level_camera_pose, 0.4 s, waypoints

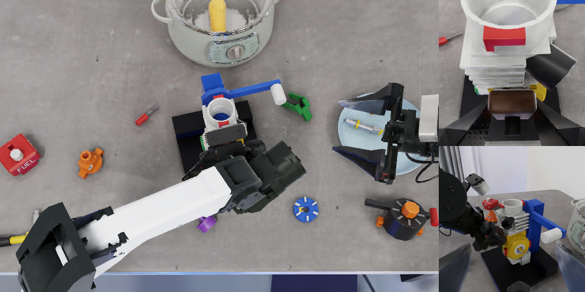R 198 635 320, -96 17 24, 25 3 97, 79. L 15 753 330, -16 69 70, 97 -2 24, 38. Camera 878, 0 91 41, 100 0 0
R550659330404517524525503597079 L504688333484569570597498524038

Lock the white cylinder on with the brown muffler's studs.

R550659330404517524525502597080 L502687334481566573596498527049
